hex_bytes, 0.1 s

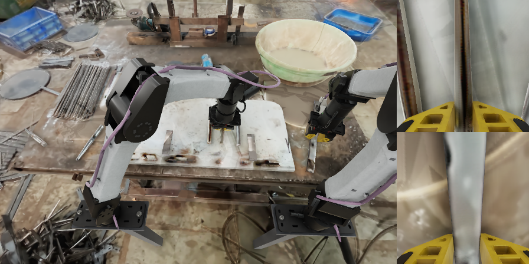R 393 593 383, 0 100 0, 92 0 -39, 22. L 67 572 418, -1 99 17, 100 2 -7, 13. Camera 607, -3 82 57, 100 3 0

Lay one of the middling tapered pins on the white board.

800800800800800800FFF800800800800800800FFF
